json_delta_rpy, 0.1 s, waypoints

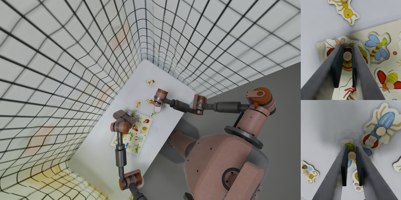R 426 -176 40, 1 -24 -97, -45 86 -22, 11. L 543 38 45, -1 -35 -94, -100 4 0, 11. Camera 398 -6 1213, 7 -11 -99, -83 -57 0

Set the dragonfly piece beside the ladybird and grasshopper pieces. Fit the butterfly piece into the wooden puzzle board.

{"right": {"position": {"x": -58.2, "y": 99.0, "z": 0.3}, "rotation": {"roll": -0.7, "pitch": 0.7, "yaw": 26.3}, "grip": 0.00}, "left": {"position": {"x": 6.6, "y": 6.4, "z": -9.5}, "rotation": {"roll": 0.1, "pitch": 0.0, "yaw": -0.1}, "grip": 0.00}}
